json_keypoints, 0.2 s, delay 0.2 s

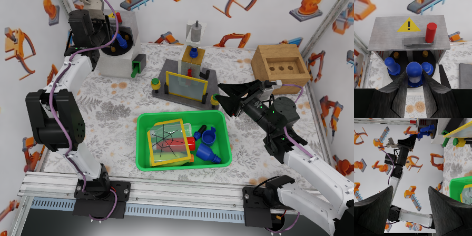R 277 -93 284, 76 66 0, 0 0 -100, 59. L 547 332 269, 97 -5 -25, -6 -100 -1, 22. Camera -131 35 850, 47 1 -88, 5 -100 1
{"right": {"points": [186.6, -171.9, 283.4, 277.2, -93.4, 323.4, 277.3, -93.0, 244.6]}, "left": {"points": [431.2, 338.2, 299.1, 546.1, 311.2, 269.1, 548.4, 352.8, 269.4]}}

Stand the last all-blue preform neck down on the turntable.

{"right": {"points": [186.6, -171.9, 283.6, 277.2, -93.4, 324.1, 277.3, -93.0, 244.2]}, "left": {"points": [437.0, 330.2, 294.1, 551.5, 307.0, 262.6, 553.6, 337.0, 262.6]}}
